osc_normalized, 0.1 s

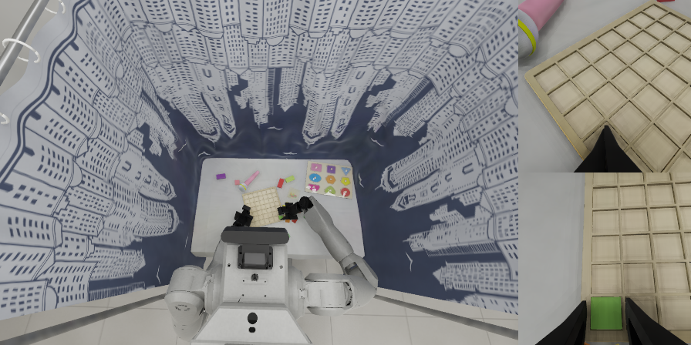R 349 -129 22, -22 61 -76, 96 27 -7, 32. L 383 64 18, 73 -35 -58, -43 -90 0, 0. Camera 77 -16 1393, 37 2 -93, 3 -100 -1

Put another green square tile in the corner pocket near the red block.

[0.037, -0.029, 0.051, 0.003, 0.009, 0.026, 0.01, 0.000, 0.000, 0.000, 0.000, 0.000, 0.000, 1.00]
